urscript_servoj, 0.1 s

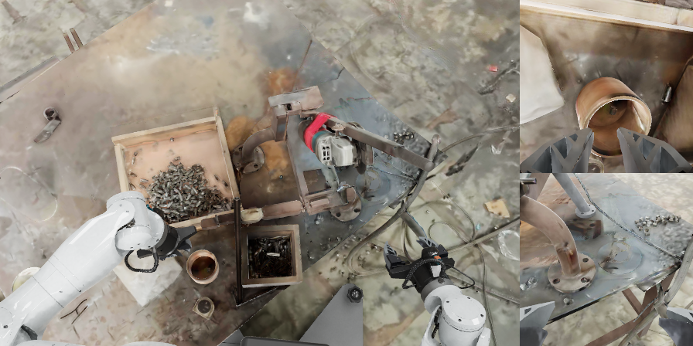R joints -119 -80 125 -135 -1 49 49, 350 -297 166, 77 25 -59, 28 -96 -4, 79. L joints 76 -10 -61 -120 -168 30 70, 281 240 122, -2 -31 -95, 44 -86 27, 17. Camera 64 46 1267, 37 2 -93, 11 -99 2
servoj([-2.0761, -1.3879, 2.1741, -2.3496, -0.0118, 0.8597, 0.8615]) # right
rq_move(0) # right
servoj([1.3316, -0.1679, -1.0625, -2.1017, -2.9325, 0.5251, 1.2213]) # left
rq_move(199) # left

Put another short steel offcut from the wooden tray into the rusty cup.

servoj([1.3326, -0.1500, -1.0644, -2.0955, -2.9421, 0.5387, 1.2088]) # left
rq_move(195) # left
